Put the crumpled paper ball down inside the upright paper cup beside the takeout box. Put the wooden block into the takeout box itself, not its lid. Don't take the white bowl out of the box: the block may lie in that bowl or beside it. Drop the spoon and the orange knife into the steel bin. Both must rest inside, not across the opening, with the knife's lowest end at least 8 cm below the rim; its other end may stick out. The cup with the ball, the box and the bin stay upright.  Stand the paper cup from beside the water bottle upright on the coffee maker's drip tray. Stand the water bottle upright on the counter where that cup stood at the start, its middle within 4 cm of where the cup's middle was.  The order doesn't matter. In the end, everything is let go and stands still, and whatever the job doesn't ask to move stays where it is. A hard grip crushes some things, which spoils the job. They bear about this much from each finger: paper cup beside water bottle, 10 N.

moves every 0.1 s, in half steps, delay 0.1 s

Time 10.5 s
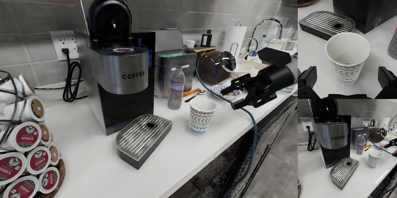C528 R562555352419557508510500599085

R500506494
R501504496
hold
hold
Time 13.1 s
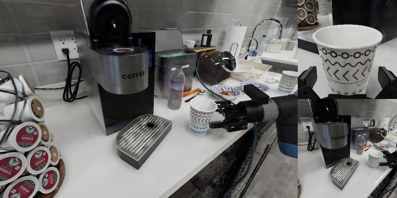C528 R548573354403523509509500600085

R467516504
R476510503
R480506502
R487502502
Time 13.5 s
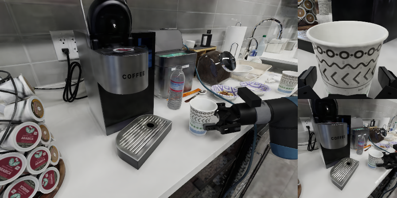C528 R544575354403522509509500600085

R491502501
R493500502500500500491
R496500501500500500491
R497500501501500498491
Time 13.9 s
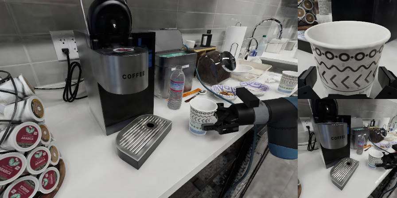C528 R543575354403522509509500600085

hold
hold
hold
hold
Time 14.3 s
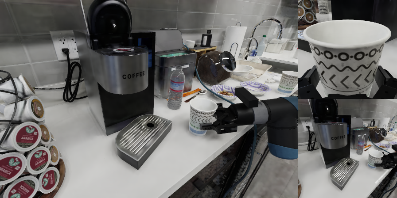C528 R543576354403523509509501600076

hold
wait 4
R500490500
R500478500
R500466500
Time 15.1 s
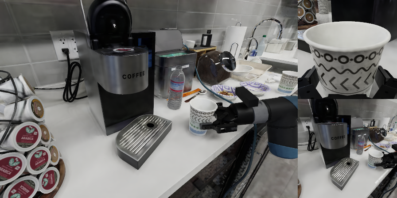C528 R543575354403523509509500600076

R500458500
R501454498
R499452497
R498454499
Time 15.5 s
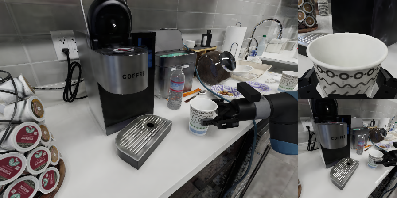C528 R543570354403523509509500600076

R494454498
R492454498
R490456497
R489456496
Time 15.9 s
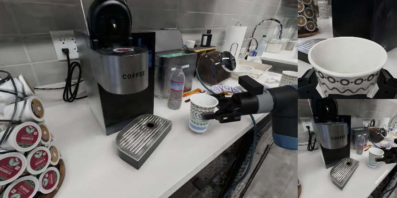C528 R542565354403523509509500600076

R487456496
R486456498
R482456496
R480456496
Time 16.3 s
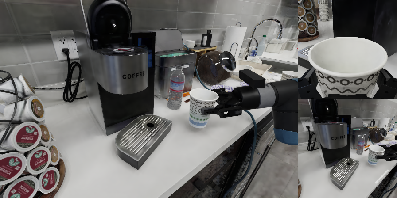C528 R541559353403523509509500600076

R480456496
R484466497
R488478498
R493486502
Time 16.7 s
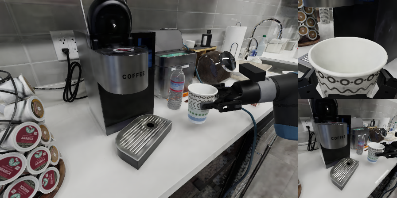C528 R539555353403523509509500600076

R495494503
R497496503
hold
hold
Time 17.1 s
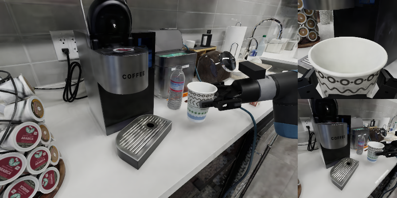C528 R538553353403523509509500600076

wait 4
R490504499500502500500
R456508501501506498500
R410514499501510496500
R358518492501516496500
R316518477501520496500
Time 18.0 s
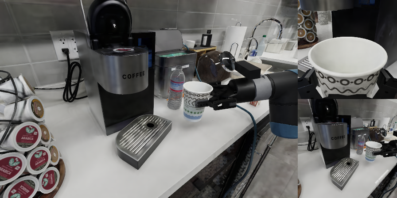C528 R533553353403523511511500599076

R289514458501524498500
R286508440499526502500
R304504429499524504500
R347502434498520506500
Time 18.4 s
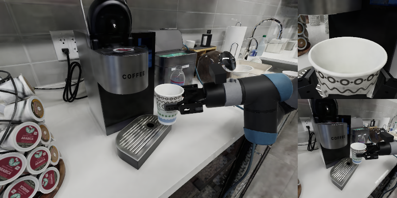C528 R510554350405524520520499598076

R398502451499512504500
R441504469499508502500
R470506482
R486508491
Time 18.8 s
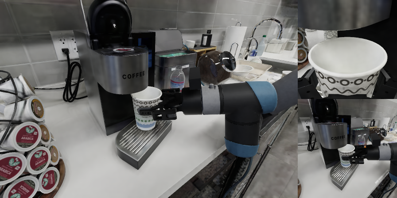C528 R495554343406522526527499596076

R495510496
R498510499
R500510500
R500508500
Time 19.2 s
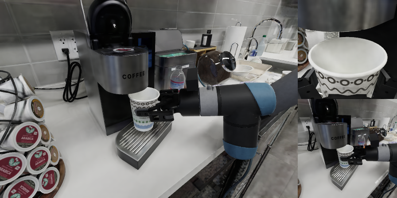C528 R494554342406522527527499596076

R500506500
hold
hold
hold
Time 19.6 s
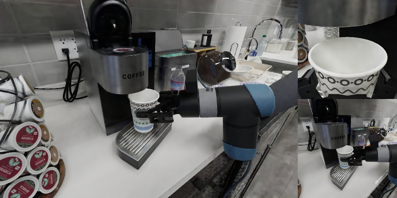C528 R494555342406523527527500596076

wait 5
R500510500
R500522500
R500528500
R500532500
R500532500
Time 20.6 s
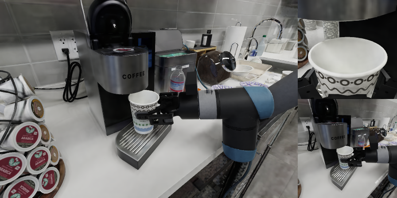C528 R494557342406523527527499596076

R500530500
R500528500
R500522500498500499509
R500516500498500499509
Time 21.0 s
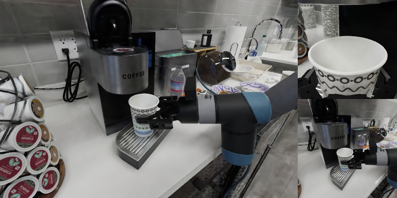C528 R494560342406523527527499596076

R500510500498500499509
R499506502500500500509
R499504502
hold
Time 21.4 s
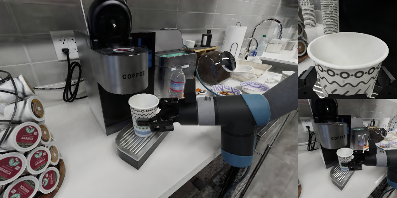C528 R494561342406523527527500596085

hold
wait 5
R511500497
R521498494
R530498491
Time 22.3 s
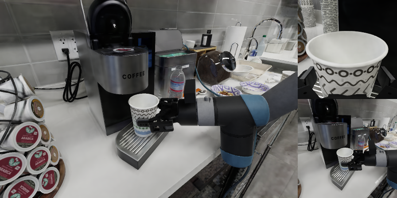C528 R494562342406523527527500596085

R538496487
R542492486
R542490486
R535490490
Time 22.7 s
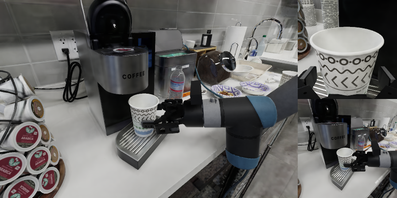C528 R498562341406523527527500596085

R533490489
R530488491
R528488490
R528488490
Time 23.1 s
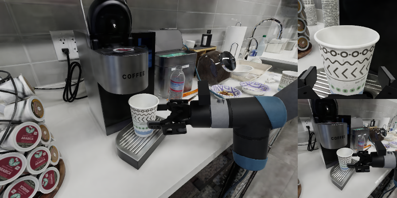C528 R502562340406523527527500596085

R526486491
R526486491
R523486493
R526482491
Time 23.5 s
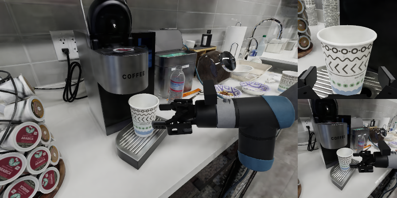C528 R505561339406523527527500596085

R528476490
R526468491
R523462493
R516468495
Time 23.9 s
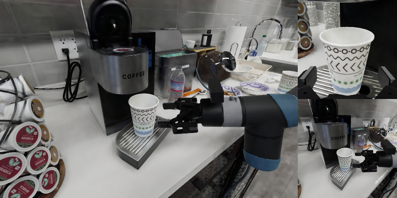C528 R508559339406523527527500596085

R512476495
R508484496
R505490497
R503492497
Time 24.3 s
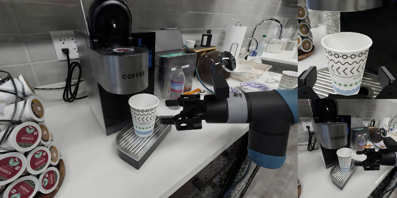C528 R509556338406523527527500596085

R503494499
R501496498
hold
hold
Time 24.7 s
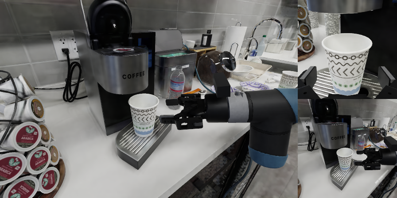C528 R510556338406523527527500596085

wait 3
R509500524497506497500
R533500588492524491500
R576500671487546481500
R626500744482570471500
R613500710485560474500
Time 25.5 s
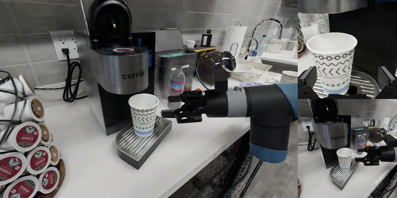C528 R513555347410527534535501594085

R648500728483568469500
R662500711483566469500
R631500661486552477500
R615500627489544482500
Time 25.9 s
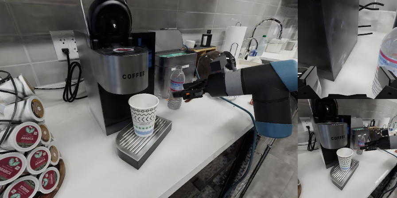C528 R529555374426540554560501580085

R576500579494528487500
R548500547496518492500
R528500526497510495500
R515500513
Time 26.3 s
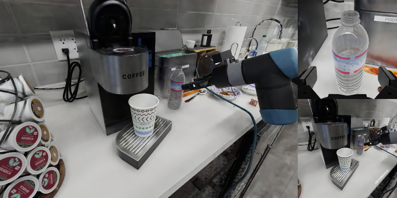C528 R540555386437546562570500571085

R508500507
R505500504
hold
hold
